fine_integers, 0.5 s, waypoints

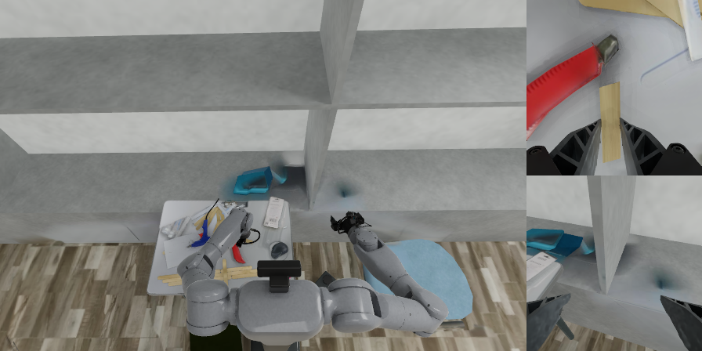R 468 -305 206, 81 20 -55, 24 -97 1, 82. L 413 147 42, 0 1 -100, 95 -30 0, 17. Camera -159 20 1510, 55 2 -84, 0 -100 -3
46756,-30529,20551,-26572,-3409,-14323,8219,41334,14660,4249,-25297,-18532,-92,1667

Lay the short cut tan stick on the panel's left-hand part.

43536,-20513,17959,-27170,-3689,-13034,5186,34850,23548,5288,-29285,-11211,0,1035
